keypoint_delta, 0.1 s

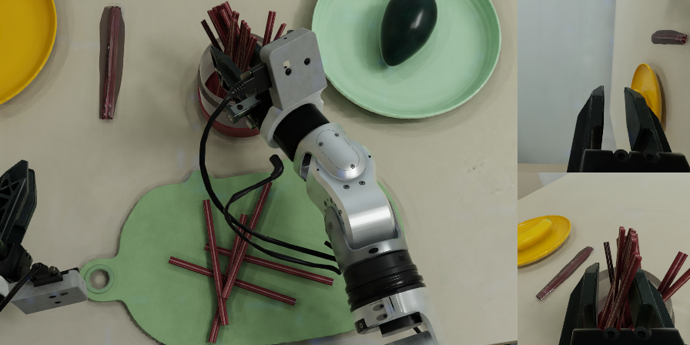R -41 741 409, -59 12 80, 81 18 57, 21. L -219 722 274, 28 1 96, -1 100 -1, 18. Camera 833, -2 93 36, 100 2 0

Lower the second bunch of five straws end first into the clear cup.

R502492498497500498504501503 L503498502501503500504494499
